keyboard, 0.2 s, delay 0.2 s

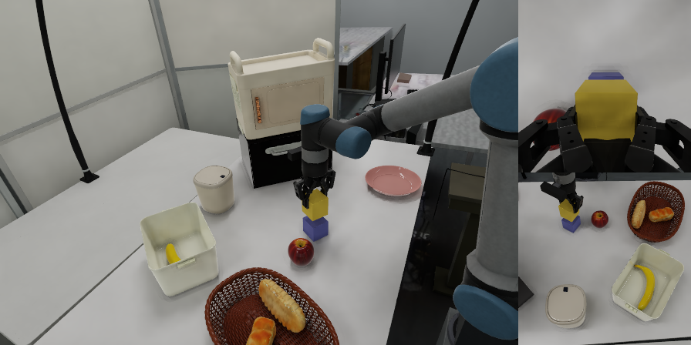R 112 619 799, 0 100 1, 89 0 45, 53. Camera 758, -5 53 85, 100 10 0

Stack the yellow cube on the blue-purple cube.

> f4 x40
